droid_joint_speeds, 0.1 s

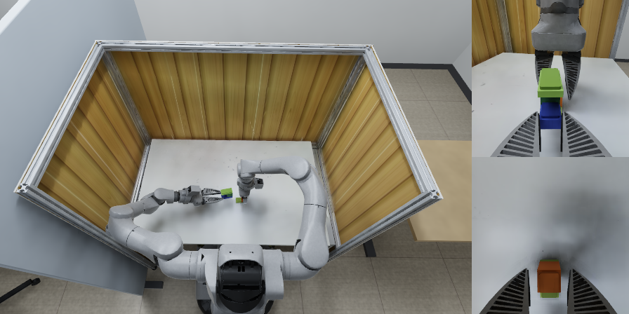R joints 33 -12 -130 -93 -110 48 -25, 453 -39 43, 0 0 -100, -100 -7 0, 57. L joints 2 67 124 -84 -61 -39 -38, 441 99 88, 19 -91 -38, -98 -20 0, 30. Camera -135 21 1416, 53 -1 -85, 1 -100 1

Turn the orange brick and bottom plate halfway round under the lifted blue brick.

[0.22, -0.10, 0.03, -0.19, 0.05, 0.05, -0.08, 0.52, 0.00, -0.26, -0.03, 0.06, 0.00, 0.09, 0.02, 1.00]
